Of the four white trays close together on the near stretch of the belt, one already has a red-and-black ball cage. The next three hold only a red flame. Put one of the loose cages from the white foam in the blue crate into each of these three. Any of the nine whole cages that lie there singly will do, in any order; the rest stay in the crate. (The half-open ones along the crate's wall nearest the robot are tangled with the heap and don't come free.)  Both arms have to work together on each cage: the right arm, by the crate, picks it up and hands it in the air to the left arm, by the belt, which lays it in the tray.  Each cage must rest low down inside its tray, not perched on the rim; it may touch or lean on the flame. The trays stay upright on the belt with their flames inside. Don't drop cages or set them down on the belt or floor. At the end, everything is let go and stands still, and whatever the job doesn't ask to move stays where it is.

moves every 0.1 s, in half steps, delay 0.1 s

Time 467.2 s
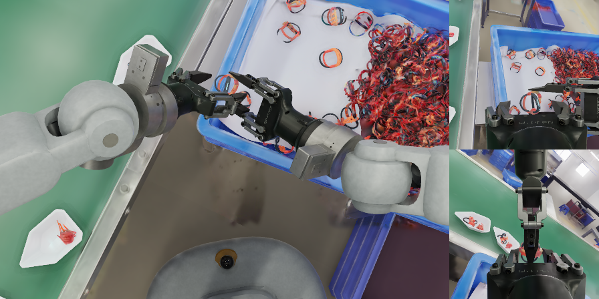C581 R502707314432543559528441576041e636640255 L505709314554575538579470446075e385634243

L507514504e512472516
L502510507
L501506504500498500460
L499502502500498500460
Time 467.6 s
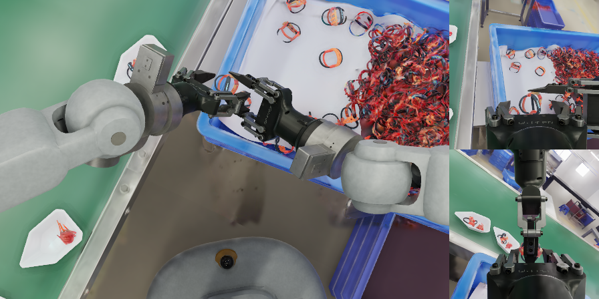C581 R502707314432543559528441576041e636640255 L506711315554575538579470446070e386631246

L501502498498500499460
L501502496498500499460
L501502498498500499463
L501502498498500499463
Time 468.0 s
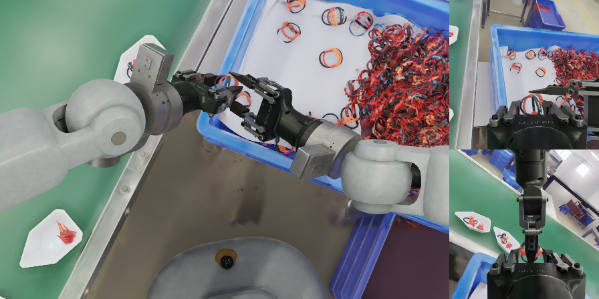C581 R502707314432543559528441576041e636640255 L506711315554575538579470447039e386631246

L500502500500500500463
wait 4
R500500500500500500520
R500500500500500500520
R498500499500500500518
R498500499500500500506
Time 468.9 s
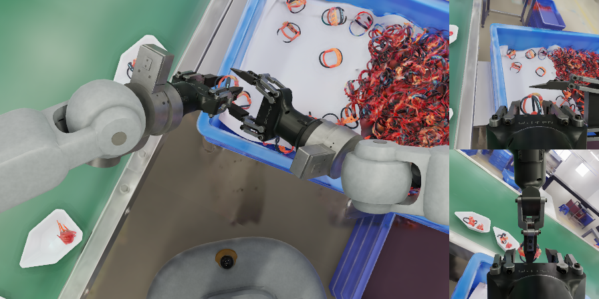C581 R502707314432543559528441576056e636640255 L506712315554575538579470447039e386632246

hold
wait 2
R512494489 L495500496
R523486480 L492502493498498501490
R539478468 L483504488498496501490
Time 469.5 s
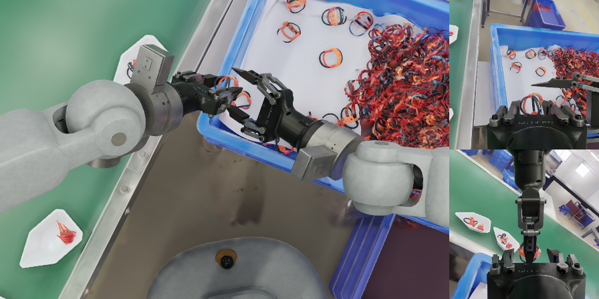C581 R503706313432543559528441576059e638640253 L506712314554575538579470447039e386631245

R545472461 L477506485498494501490e490482486
R548466458 L466512475495490503490e484482478
R548462458 L459514469495490503490
R540466464 L465512471495492503490
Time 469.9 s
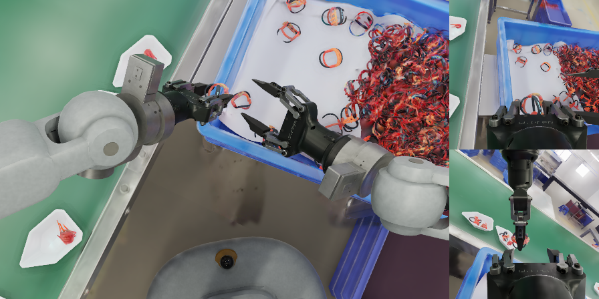C581 R512700305431543559528441576059e645636239 L500714311551577539582470452039e384630242

R536470471 L462516468493490502490
R534470471 L453518461493486502490
R522480484 L444522458493484504490
R507490496 L450522451491486503490
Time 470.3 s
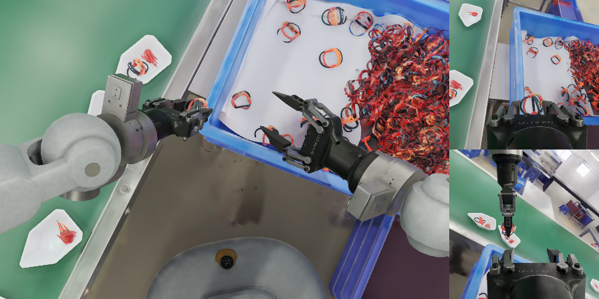C581 R518695299432544558528441576059e649633223 L491717305546579540587470461039e379630235

L449522453491486503490
L447522455493486504490
L447522453493486502490
L447522453491486502490
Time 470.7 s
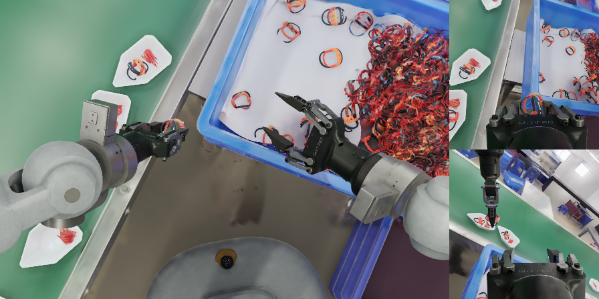C581 R519694299432543559528441576059e649633221 L480721296540583540591470471039e374630225

L447522453491486503490
L449522455493486504490
L449522453493486504490
L447522455491486503490
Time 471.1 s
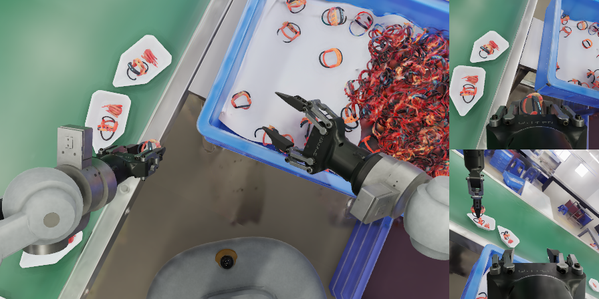C581 R519694299432543559528441576059e649633221 L469725288533586540594472482039e370631213

L447522455491486502490
L447522455493484502490e489512432
L447522453493484504490
L449520453491486503490
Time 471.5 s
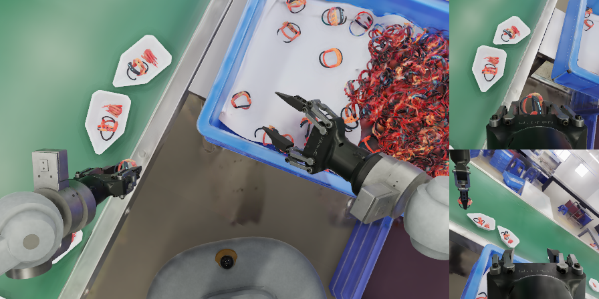C581 R519694299432543559528441576059e649633221 L458730280527588538596473494039e368632201

L448520457491486503490
L447522455493486504490
L447522455493486504490
L447524453491486503490
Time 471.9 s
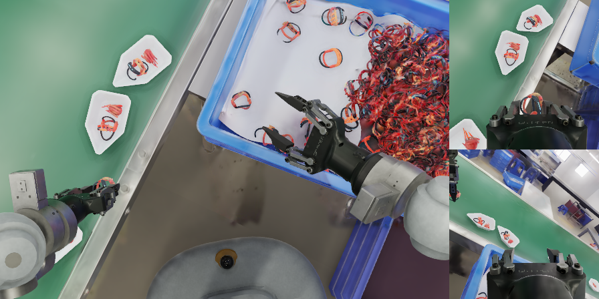C581 R519694299432543559528441576059e649633221 L447734271521591536597476505039e367633188

L447522455491486503490
L447522455493484504490
L446522457493484504490
L447522455491486502490
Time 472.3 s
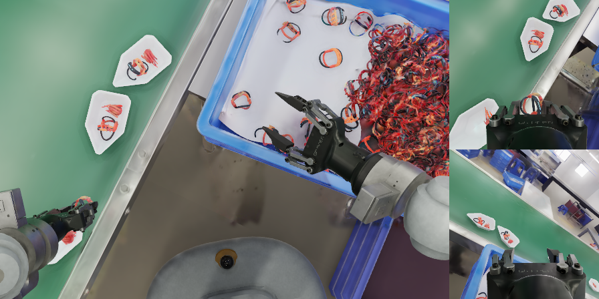C581 R519694299432543559528441576059e649633221 L437738263515593533596479516039e368632176

L444522456493486504490
L442524455493484504490e511478457
L450522458493484504490e510476467
L454516467493488504490
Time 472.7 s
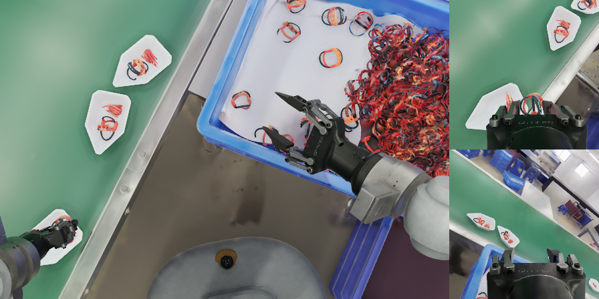C581 R519694299432543559528441576059e649633221 L426743254510595529595482527039e371630167

L462512474495490503490
L476508484498494501490
L483508487498494501490
L481508486
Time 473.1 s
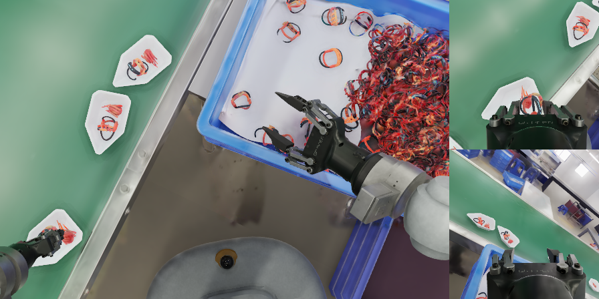C581 R519694299432543559528441576059e649633221 L420745250507596527593484532039e372628162

L480508483498494501490
L484506485496494501490
L487506488
L485506489e501486498
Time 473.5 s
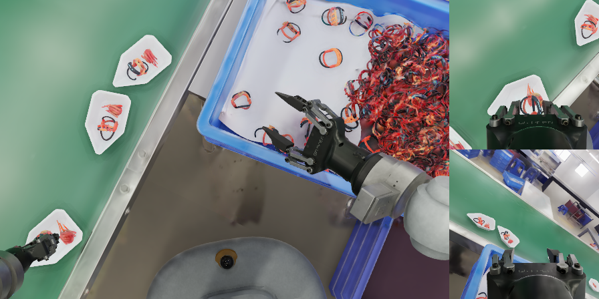C581 R519694299432543559528441576059e649633221 L418746248506597526592485535039e372627161

L486506490498496501490e502484501
L486504492
L490502493
L493502496
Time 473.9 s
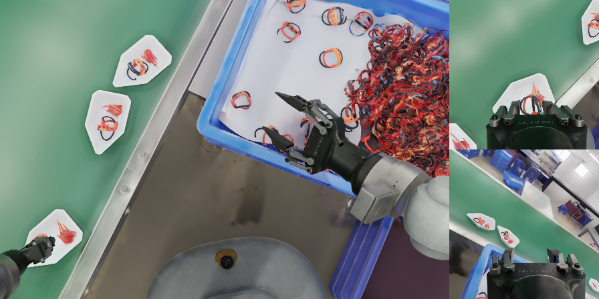C581 R519694299432543559528441576059e649633221 L415747246505597525592486537039e373625161

L495502496
hold
hold
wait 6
L498514499
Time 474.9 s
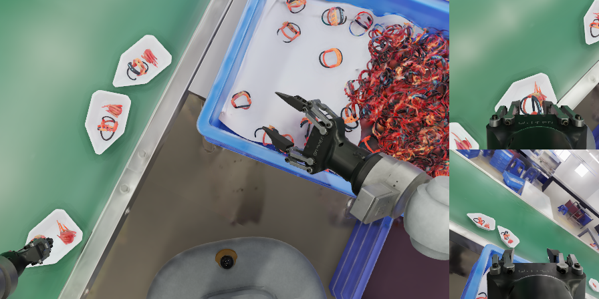C581 R519694299432543559528441576059e649633221 L415747246504597525592486537039e373625161

L496530501
L498538501
L500534500
L500528500
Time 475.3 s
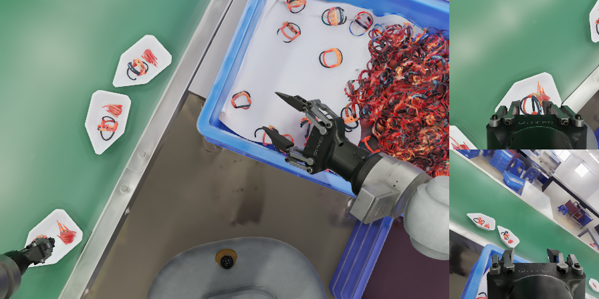C581 R519694299432543559528441576059e649633221 L414752246504597525592486537039e372626164

L502522501
L501516502
L502514501
L501512502
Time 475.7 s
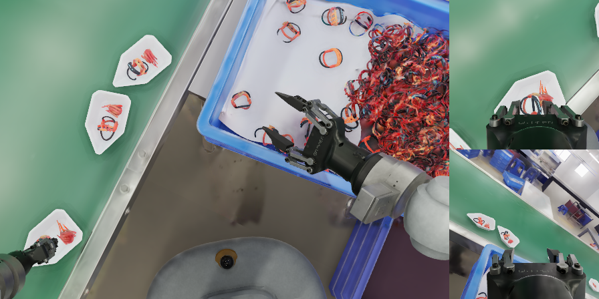C581 R519694299432543559528441576059e649633221 L414756245504597524592486537039e370627167

L502512501
L501512502
L501512502
L501508502500498500516
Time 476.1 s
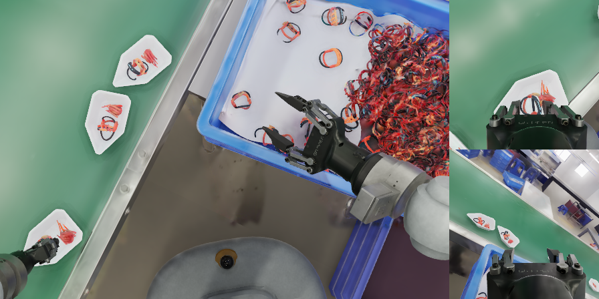C581 R519694299432543559528441576059e649633221 L414759245504597524592487537039e370627169

L502502501500498500516
L502500501500500500514
L504500501500500500505
hold
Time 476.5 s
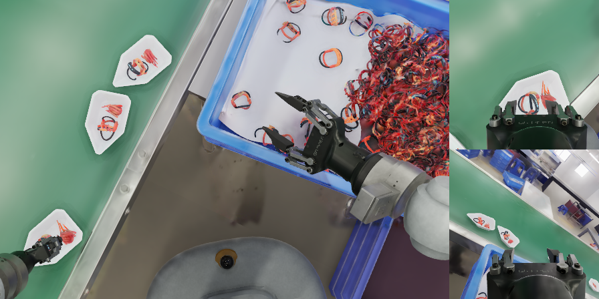C581 R519694299432543559528441576059e649633221 L414759246504597524591487538053e370628170

hold
hold
hold
hold
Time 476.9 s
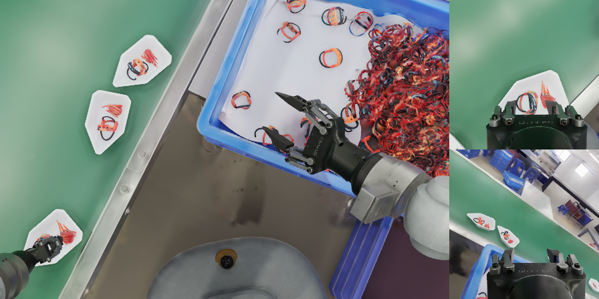C581 R519694299432543559528441576059e649633221 L414759246504597524591487538053e370627169

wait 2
L500474500
L500450500
L498418506
L500400506
L502392509
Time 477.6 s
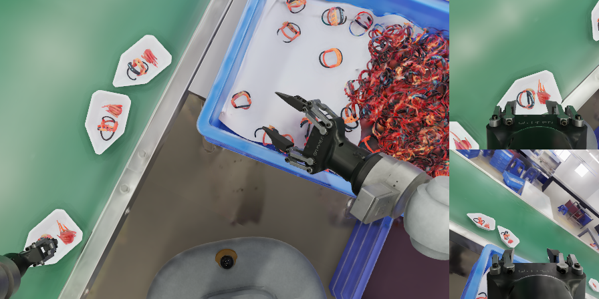C581 R519694299432543559528441576059e649633221 L414748244504597523591487539053e373625161

L501392511e528464448
L500412508e521462467
L497436503
L498468501
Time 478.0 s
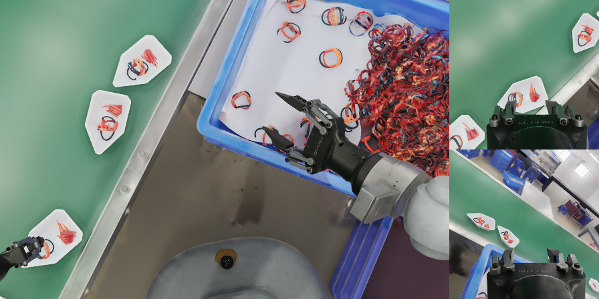C581 R519694299432543559528441576059e649633221 L414730245505597524591486538053e377620152

L497488503
L498498501
L495498503
L495498503
L495498503
L496498501
hold
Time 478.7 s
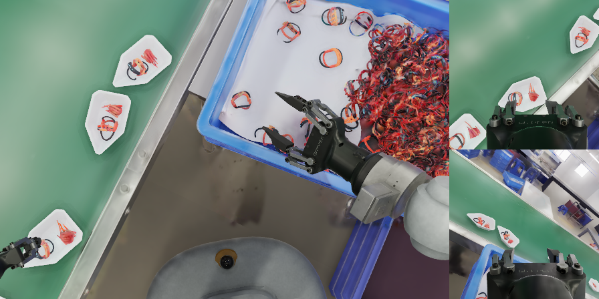C581 R519694299432543559528441576059e649633221 L414727245504597524591487538053e378619150

hold
hold
hold
hold
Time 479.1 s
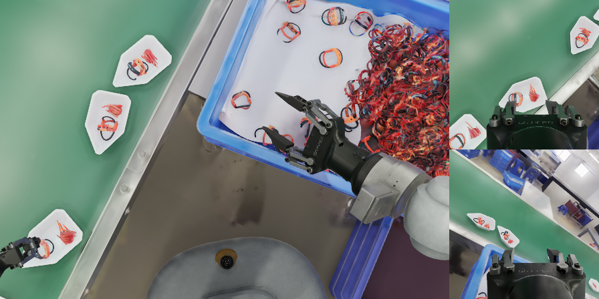C581 R519694299432543559528441576059e649633221 L414727245504597524591487538053e378619150

hold
hold
hold
hold
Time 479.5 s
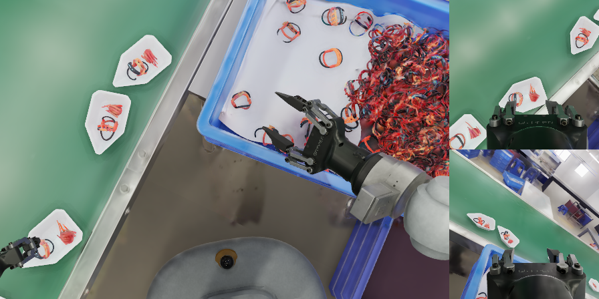C581 R519694299432543559528441576059e649633221 L414727245504597524591487538053e378619150

hold
hold
hold
hold
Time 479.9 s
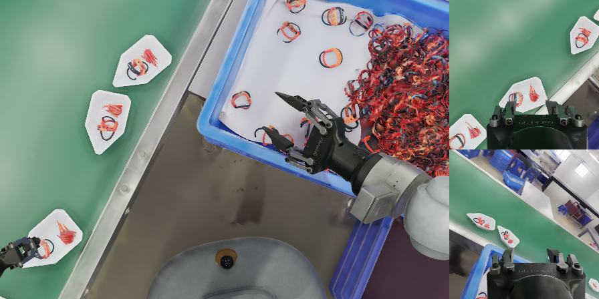C581 R519694299432543559528441576059e649633221 L414727245504597524591487538053e378619150

done
